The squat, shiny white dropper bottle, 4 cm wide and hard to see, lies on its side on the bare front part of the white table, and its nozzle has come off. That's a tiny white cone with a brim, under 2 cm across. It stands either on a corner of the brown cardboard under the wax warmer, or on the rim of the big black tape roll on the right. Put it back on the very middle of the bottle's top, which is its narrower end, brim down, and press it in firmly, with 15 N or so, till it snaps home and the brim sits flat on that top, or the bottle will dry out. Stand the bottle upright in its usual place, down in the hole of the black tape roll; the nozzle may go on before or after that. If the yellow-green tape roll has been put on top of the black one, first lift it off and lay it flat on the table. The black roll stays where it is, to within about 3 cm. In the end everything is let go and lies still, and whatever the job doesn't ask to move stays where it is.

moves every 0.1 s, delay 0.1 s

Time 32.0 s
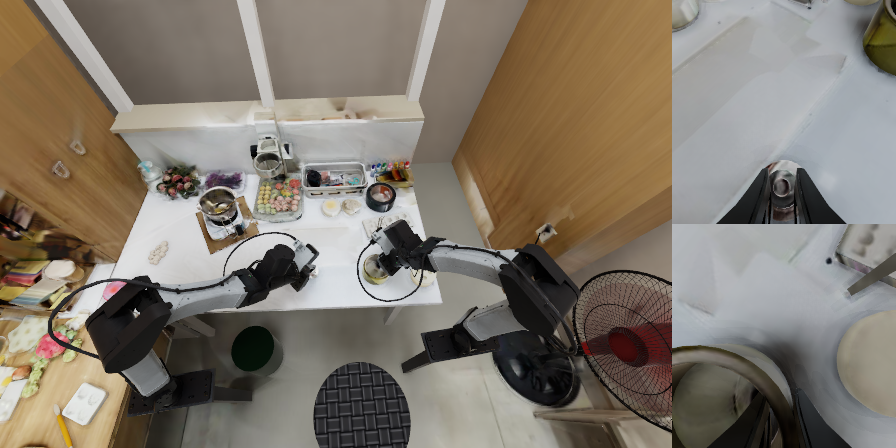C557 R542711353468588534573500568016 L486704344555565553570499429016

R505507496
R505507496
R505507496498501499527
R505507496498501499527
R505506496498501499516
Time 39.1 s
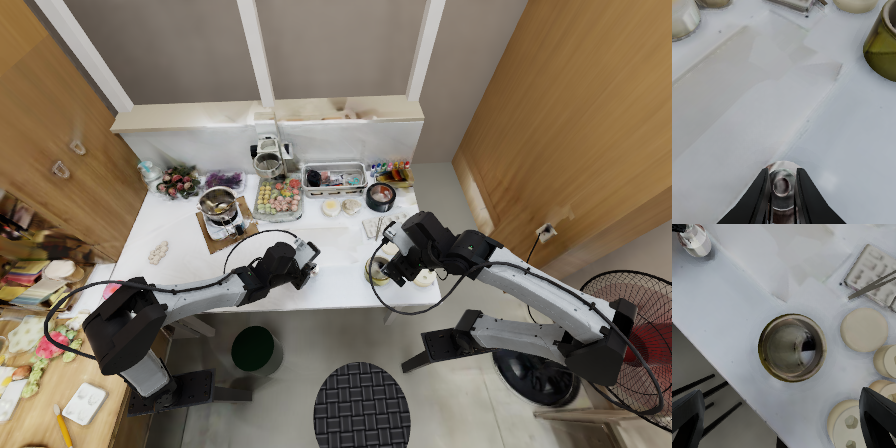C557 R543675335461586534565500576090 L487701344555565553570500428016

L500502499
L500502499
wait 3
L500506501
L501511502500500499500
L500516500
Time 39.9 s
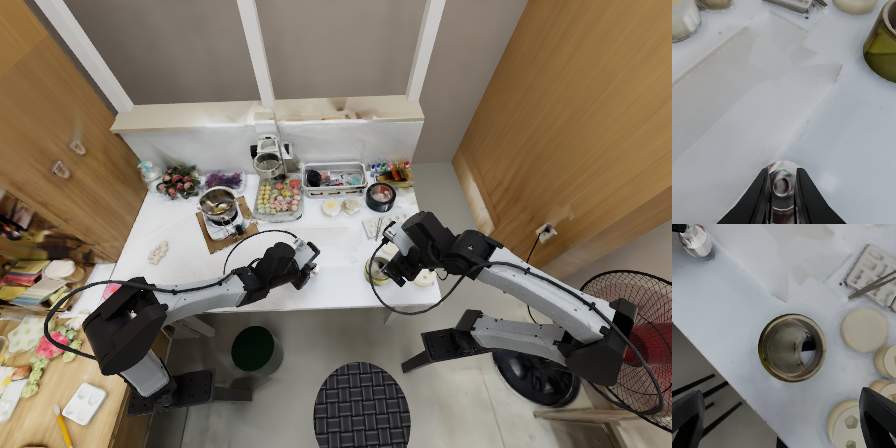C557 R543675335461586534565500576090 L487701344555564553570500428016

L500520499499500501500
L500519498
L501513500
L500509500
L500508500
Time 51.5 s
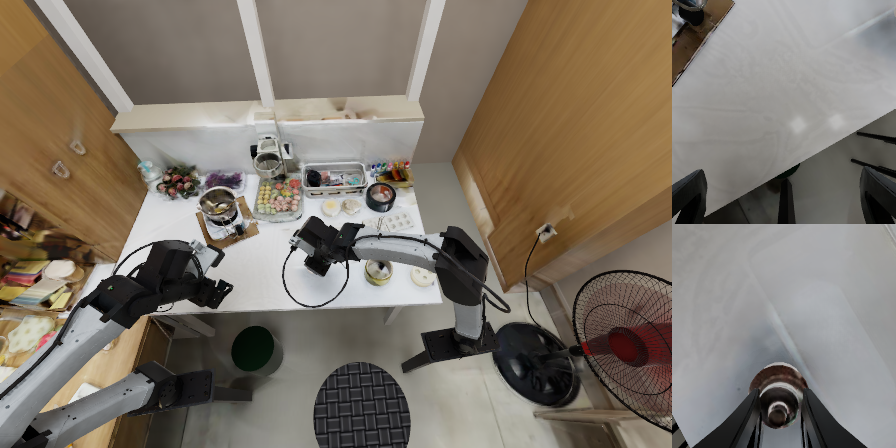C557 R485697344459589520543500590025 L427676320521586546591500458088

R502506500
R501506500
R501505499
R501505499
R501505500
R501505500
R501505499
R501505499
R501505500
R501505500
R501505499
R501505499
R501505500
R501504500
R500503500
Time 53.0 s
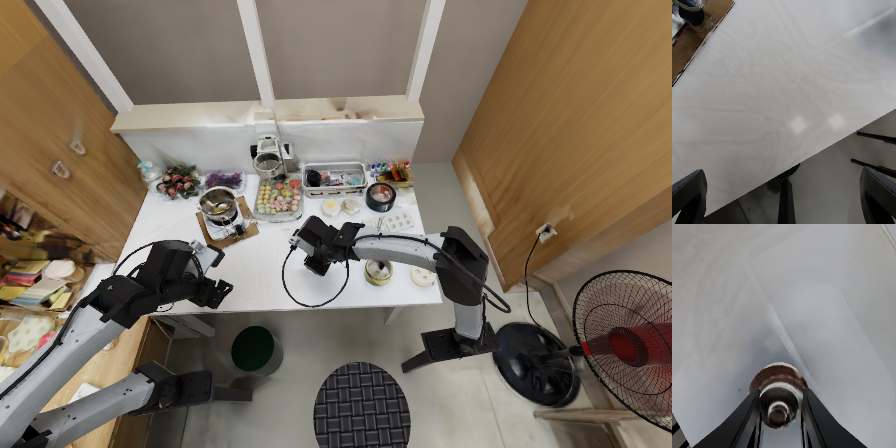C557 R485697344459589520543500590025 L427676320521586546591500458088

hold
hold
R507493505
R513485510499500499500
R524479525499504500500
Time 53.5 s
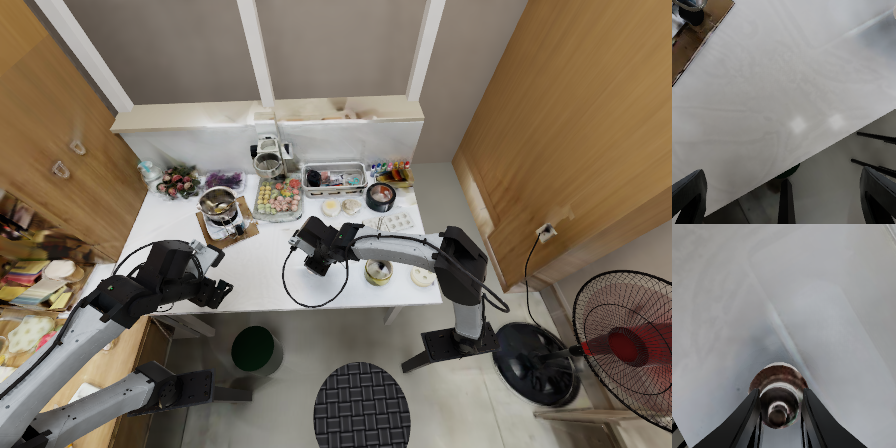C557 R486698344459589520543500590025 L427676320521586546591500458088

R532471539500508501500
R540468553502514503500
R545467558503517504500
R549469560503518505500
R552473561502519504500
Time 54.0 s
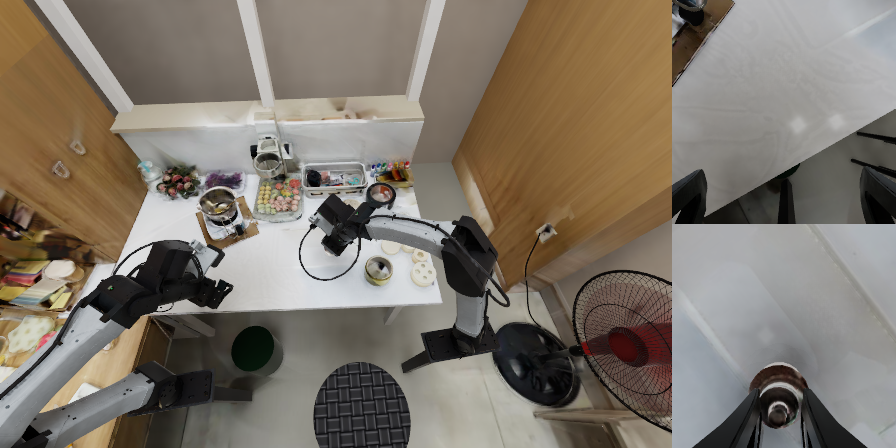C557 R501696362466591524557500582025 L427676320521586546591500458088

R553478560502519503500
R553479558501519502500
R550478559502518502500
R549481561502519502500
R549489560500519501500
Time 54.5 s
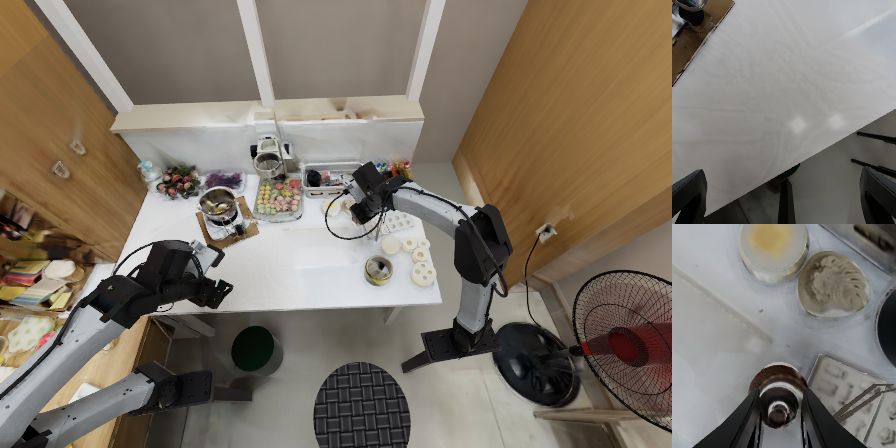C557 R522693384473590533576499565025 L427676320521586546591500458088

R549494557499519500500
R543493549499517500500
R537490542500515501500
R527488532501512501500
R521488525501510501500
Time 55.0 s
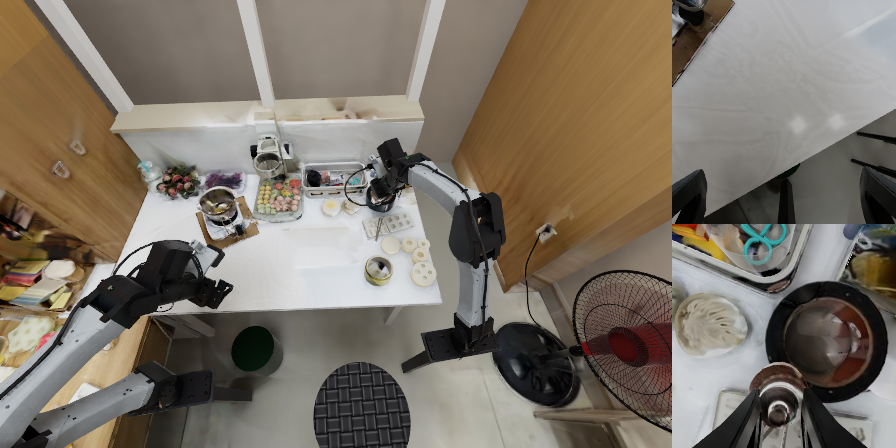C557 R541691407481590539589500545025 L427676320521586546591500458088

R515488519501507501500
R512489515501506501500
R509490510501505501500
R506492506501504501500
R504493504501503501500
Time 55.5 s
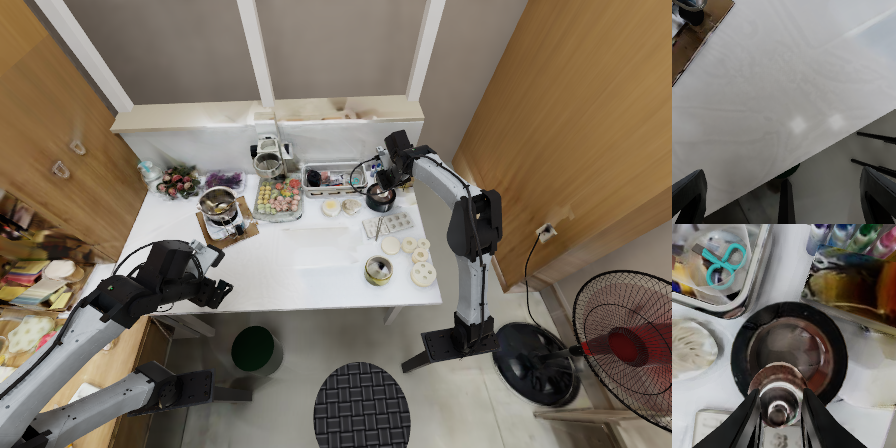C557 R547690415483590541592500539025 L427676320521586546591500458088

R503492504501503501500
R503493504501503501500
R503492504501503501500
R503493504501503501500
R502495503
R502498501
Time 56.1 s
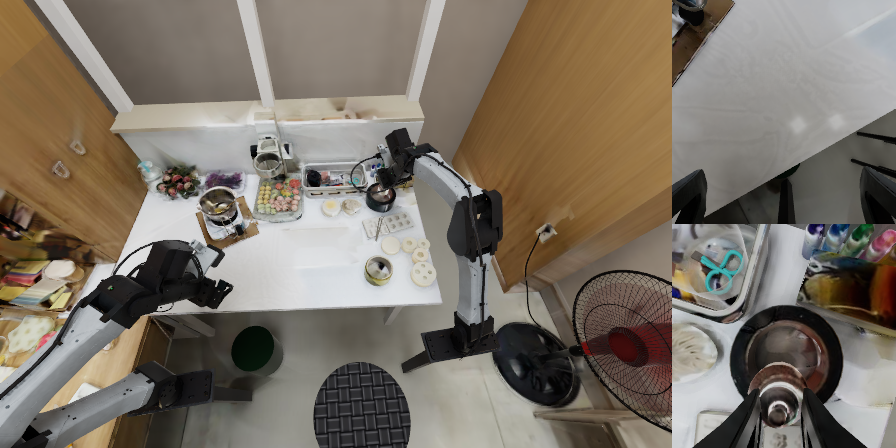C557 R547688415483589542593500537025 L427676320521586546591500458088

hold
hold
hold
hold
R498508508501499500500
R498516515502499501500
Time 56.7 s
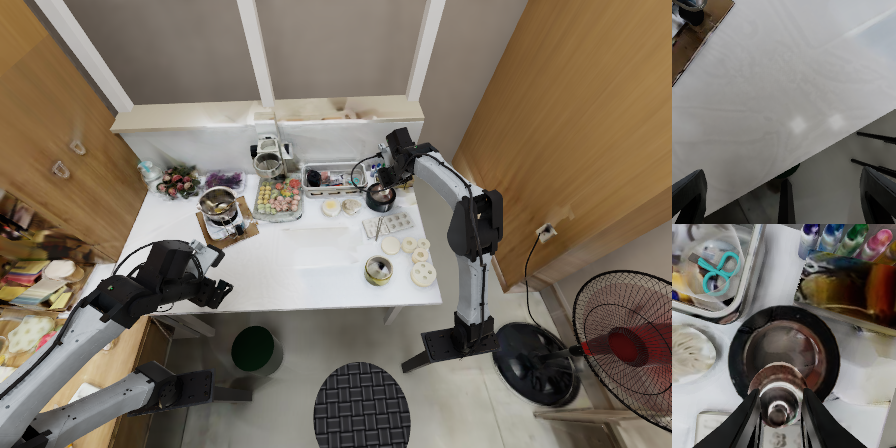C557 R548688415483589542593500536025 L427676320521586546591500458088

R497526518
R497532519504499501500
R497531513504499501500
R497531506503499501500
R498529502
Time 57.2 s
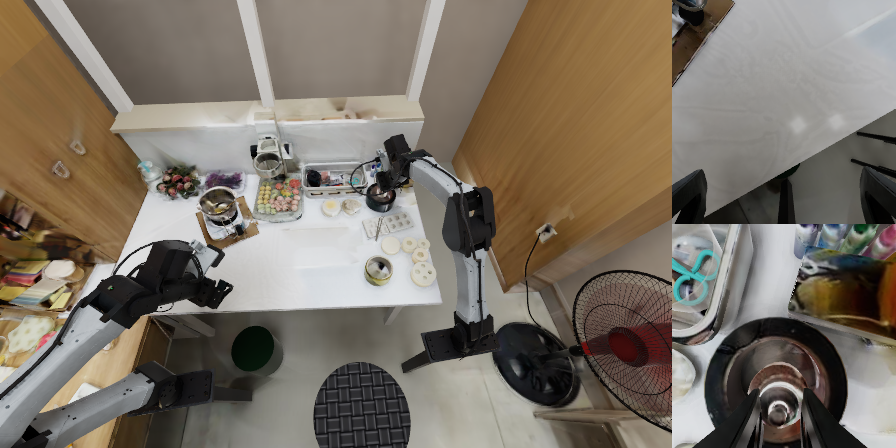C557 R548697420484589542594500535025 L427676320521586546591500458088

R498527502
R498522501501498500500
R498519500
R499513500
R499509499
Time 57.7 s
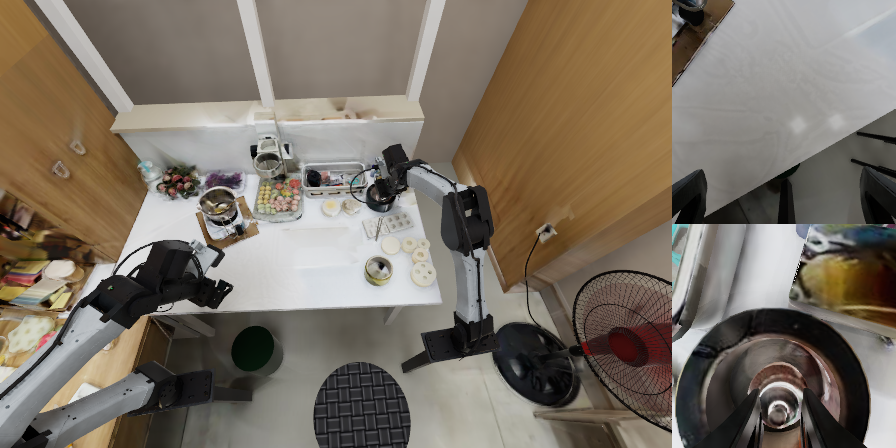C557 R548706420484589542594500535025 L427676320521586546591500458088

R499506499
R499505499
R499506499
R499506498
R499505498
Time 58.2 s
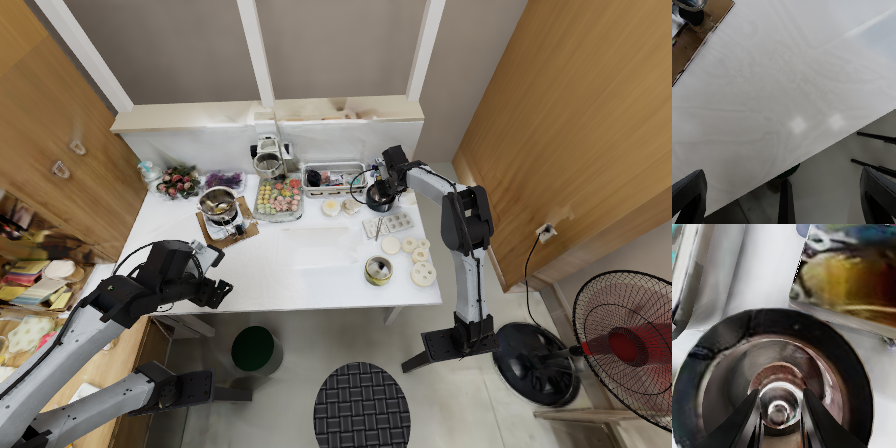C557 R548707420484589543594500535025 L427676320521586546591500458088

R500505498
R500505496
R501505496
R501505495
R501505495
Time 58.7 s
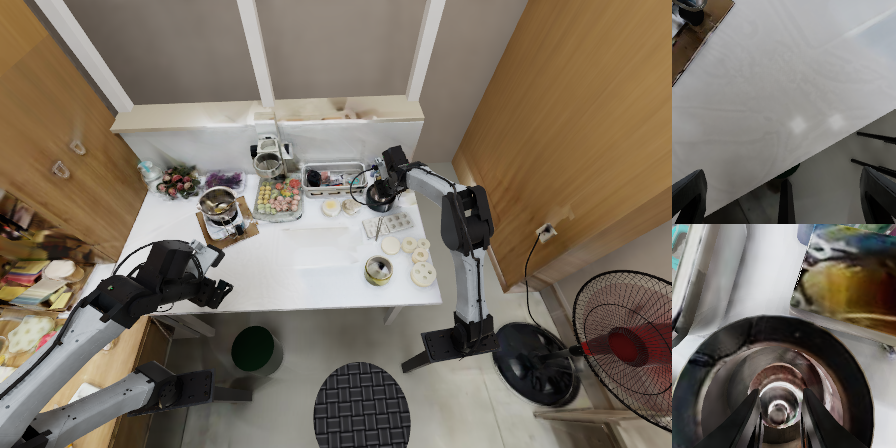C557 R547707421483588545593500536025 L427676320521586546591500458088

R501505495
R501505495497500499514
R502504495497500499509
R501504495
R500502497
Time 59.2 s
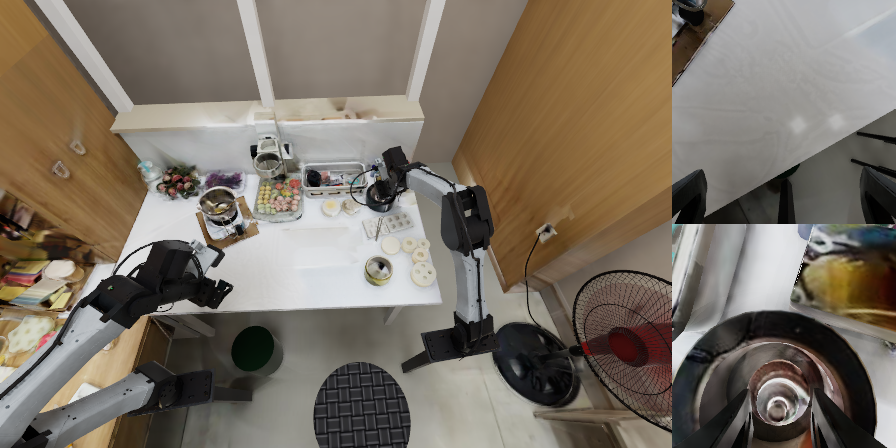C557 R547708420483588544593500536035 L427676320521586546591500458088

hold
hold
hold
R500489498499500500500
R501481495498500500500
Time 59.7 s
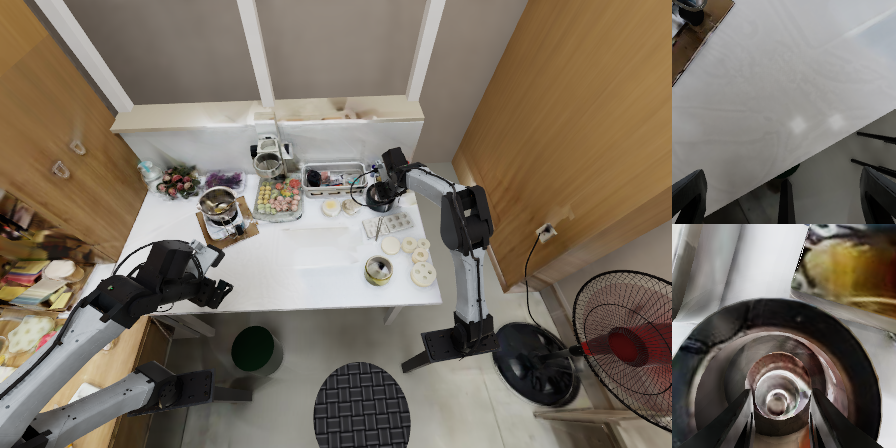C557 R548709419484590542593500536034 L427676320521586546591500458088

R502467495
R501454497
R502443493504500501509
R504438487506500502509
R508442478506500502515
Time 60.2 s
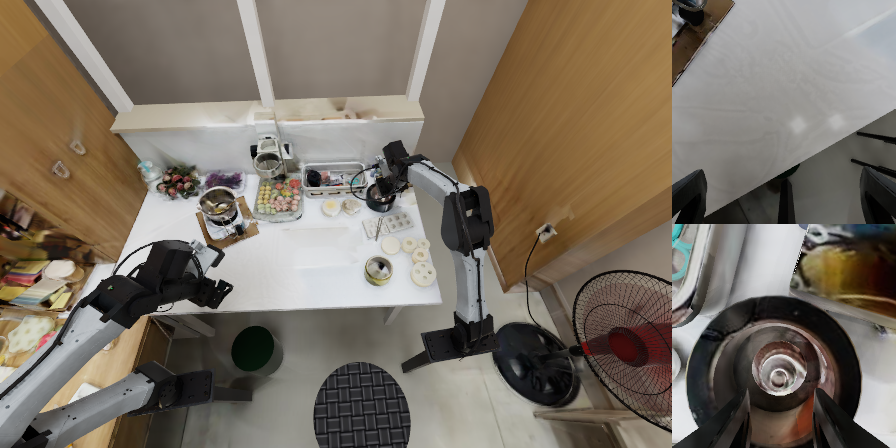C557 R549702417485591538593500536040 L427676320521586546591500458088

R509447475505500502510
R508459476504500502510
R507470480503500501506
R505478485502500501506
R504479488
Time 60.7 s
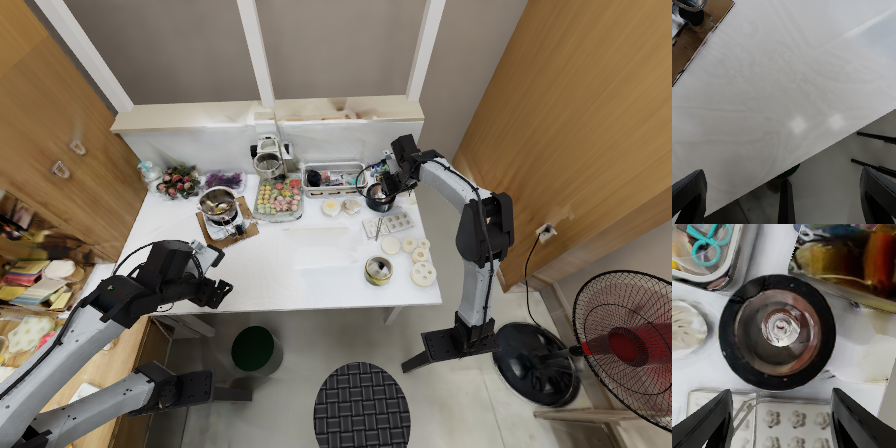C557 R551690409485590540593500536058 L427676320521586546591500458088

R502479493503500501500
R502480495504500501500
R501479497504500502500
R501480498504500502500
R500480499505500502500
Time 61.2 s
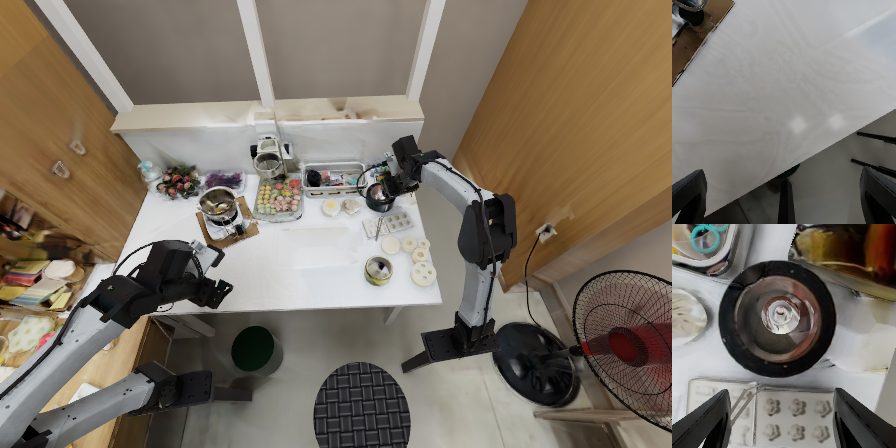C557 R552690407485591539593500536060 L427676320521586546591500458088

R500479499505500502500
R500481499504500502500
R500487501503500501500
R500497501
R499502501
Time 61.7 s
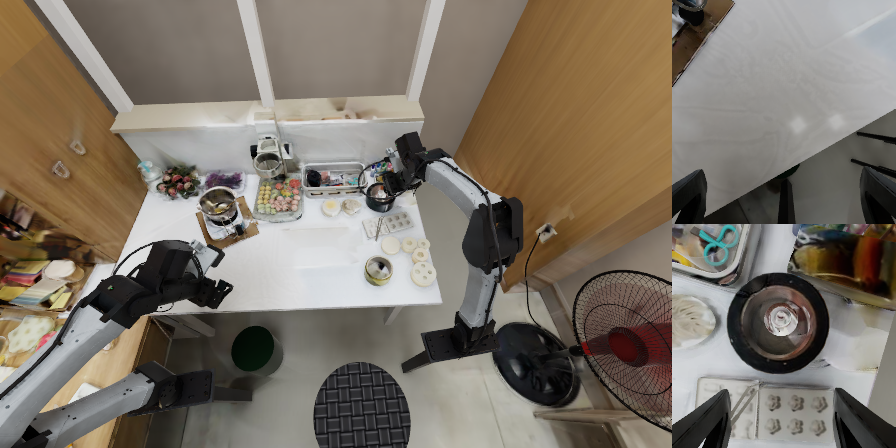C557 R552684407484589542593500536060 L427676320521586546591500458088

R499502501
R500502501
R500502501
R499502501
R499502501
R500502501
R500502501
R500502501
R500502501
R500502501
R500502501
R500502501
R500502501
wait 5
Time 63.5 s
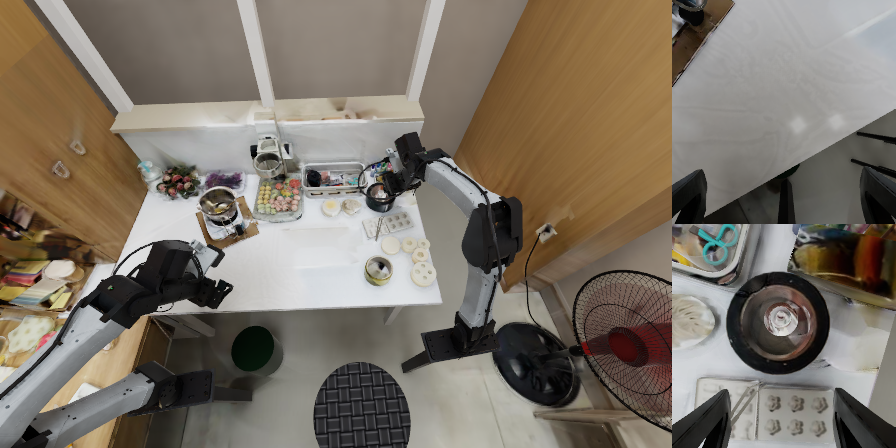C557 R552684407484589542593500536060 L427676320521586546591500458088

hold
hold
hold
hold
hold
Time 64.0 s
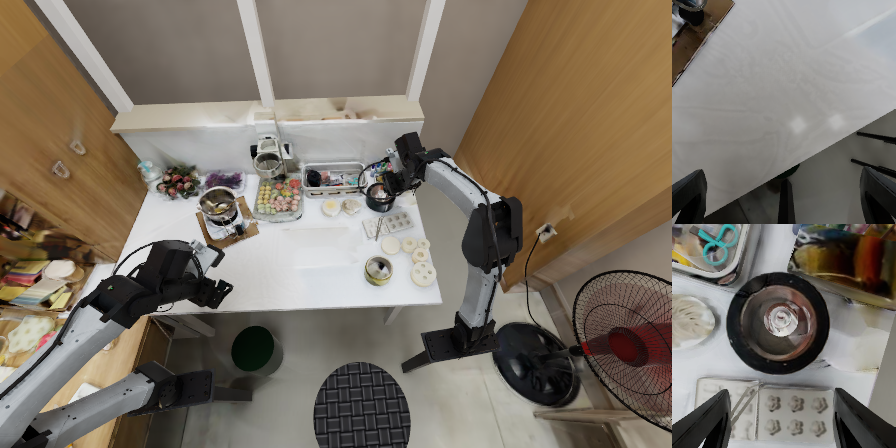C557 R552684407484589542593500536060 L427676320521586546591500458088

hold
hold
hold
hold
hold
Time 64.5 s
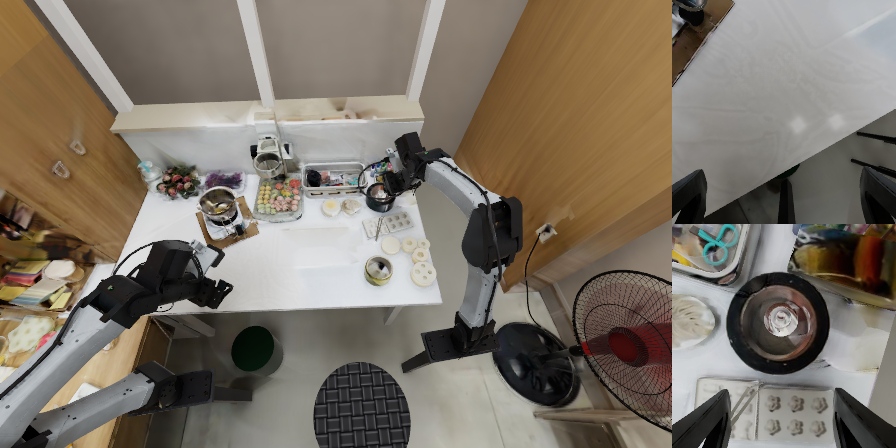C557 R552684407484589542593500536060 L427676320521586546591500458088

done
